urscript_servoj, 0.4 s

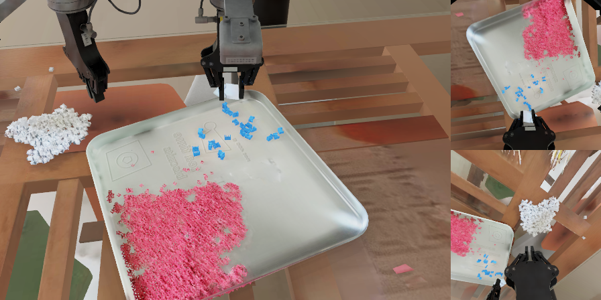R joints 39 34 -59 -81 137 14 -79, 420 -182 53, 3 0 -100, -62 -79 -2, 6. L joints -44 15 78 -81 -132 10 79, 360 13 42, 6 0 -100, 26 -96 2, 22. Camera 828 114 432, -65 -16 -74, -22 98 -1
servoj([0.6856, 0.6004, -1.0351, -1.4073, 2.3860, 0.2388, -1.3875]) # right
rq_move(233) # right
servoj([-0.7756, 0.2640, 1.3668, -1.4135, -2.3012, 0.1715, 1.3812]) # left
rq_move(174) # left

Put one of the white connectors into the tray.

servoj([0.7594, 0.4514, -1.0595, -1.2407, 2.3514, 0.2521, -1.3721]) # right
rq_move(255) # right
servoj([-0.7838, 0.2385, 1.4680, -1.4938, -2.3099, 0.0326, 1.3895]) # left
rq_move(193) # left
